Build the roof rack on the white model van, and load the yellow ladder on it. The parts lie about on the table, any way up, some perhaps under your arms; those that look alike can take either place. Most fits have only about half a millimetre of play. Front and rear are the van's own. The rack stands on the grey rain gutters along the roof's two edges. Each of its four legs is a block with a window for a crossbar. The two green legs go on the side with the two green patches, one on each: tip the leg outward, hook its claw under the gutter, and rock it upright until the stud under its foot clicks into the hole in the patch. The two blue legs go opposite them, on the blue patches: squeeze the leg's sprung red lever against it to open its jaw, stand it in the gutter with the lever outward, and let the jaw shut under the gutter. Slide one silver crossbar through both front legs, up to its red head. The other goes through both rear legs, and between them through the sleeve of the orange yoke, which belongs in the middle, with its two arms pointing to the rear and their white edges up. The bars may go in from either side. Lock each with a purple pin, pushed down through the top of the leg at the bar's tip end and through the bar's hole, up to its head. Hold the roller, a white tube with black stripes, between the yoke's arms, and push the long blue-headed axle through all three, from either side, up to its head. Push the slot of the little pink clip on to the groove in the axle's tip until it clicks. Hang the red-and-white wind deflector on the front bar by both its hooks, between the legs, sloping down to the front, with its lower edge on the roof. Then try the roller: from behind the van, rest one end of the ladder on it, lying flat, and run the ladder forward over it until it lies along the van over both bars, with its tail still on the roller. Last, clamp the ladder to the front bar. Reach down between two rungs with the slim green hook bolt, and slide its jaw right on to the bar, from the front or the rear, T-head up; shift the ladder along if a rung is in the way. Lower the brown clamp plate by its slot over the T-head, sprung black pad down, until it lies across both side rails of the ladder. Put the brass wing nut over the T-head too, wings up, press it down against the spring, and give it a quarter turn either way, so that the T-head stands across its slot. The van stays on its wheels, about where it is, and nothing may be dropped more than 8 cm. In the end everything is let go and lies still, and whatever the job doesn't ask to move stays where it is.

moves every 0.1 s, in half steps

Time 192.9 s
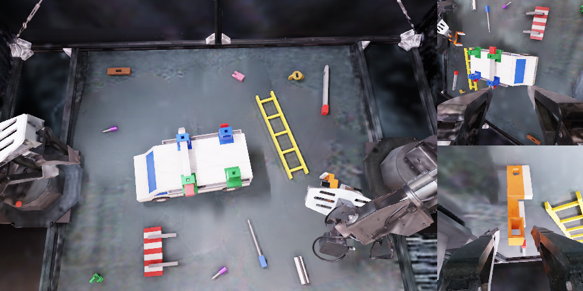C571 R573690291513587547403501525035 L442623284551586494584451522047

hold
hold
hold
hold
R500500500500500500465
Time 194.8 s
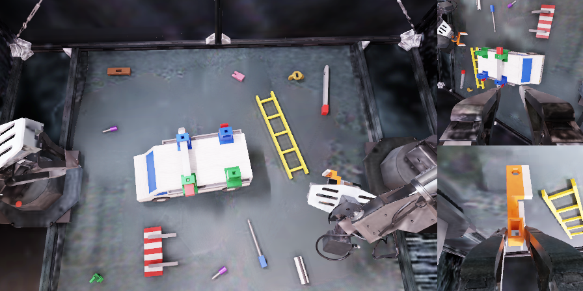C571 R572682291512588546402502522016 L447619281553585499584448516024

R441436479481484512490 L553508461527508490500
R435442478478482513490 L555512462528508488500
R428446476476478515490 L559516461530508487500
R433454479478482513490 L551516467526508488500
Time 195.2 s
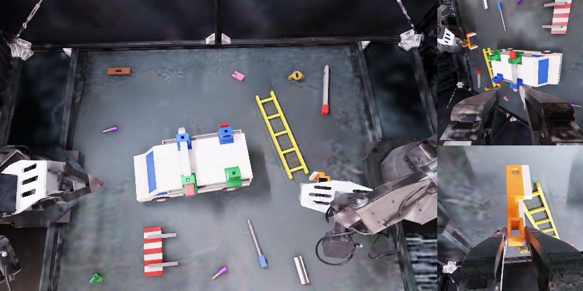C571 R562674288503593536400499510016 L456621274559580510580441502024

R432454477478482515490 L552520465527508490500
R424450475475478517490 L554522464530506489500
R432452477476480515490 L547522466527506490500
R429450478476482515490 L550520465527508490500
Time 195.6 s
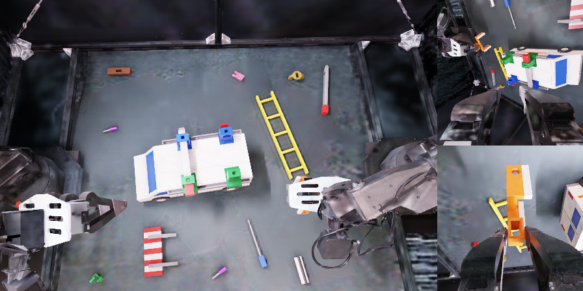C571 R551668286494597524400494498016 L466624268564574520577437489024

R424446475475480517490 L554520466530508489500
R430452476478482515490 L547516466525506490500
R430452476478482515490 L550514465526508488500
R426450474476478515490 L555512462528508486500
